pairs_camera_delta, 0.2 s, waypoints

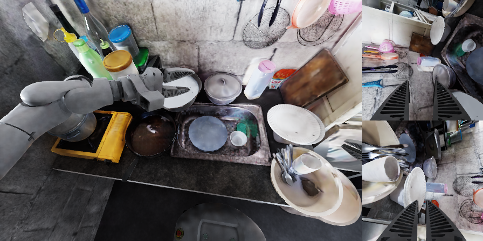R 617 90 543, -40 -47 79, -20 -80 -57, 18. L 25 -144 539, 82 -24 51, -20 72 66, 61. Base. Camera 764, -8 -51 -86

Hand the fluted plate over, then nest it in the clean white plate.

R: position x=-2 y=+5 z=+2 rotation rx=-0.4 ry=-0.1 rz=-0.1 grip=+1 | L: rotation rx=+0.0 ry=+0.1 rz=+0.0 grip=+1
